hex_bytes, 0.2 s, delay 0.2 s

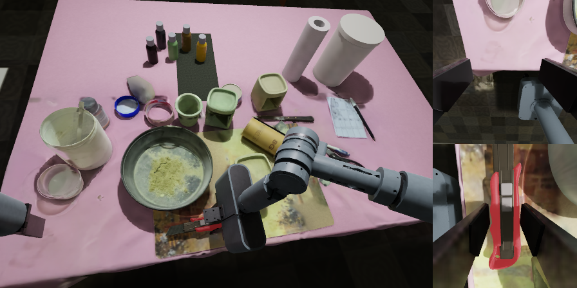R 64 588 91, -23 97 -4, -17 0 99, 40. L -289 421 45, -3 100 1, 99 3 13, 87. Camera 615, 10 88 46, 99 -11 0

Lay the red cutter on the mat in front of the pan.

7FA805820800800800FFF800800800800800800018
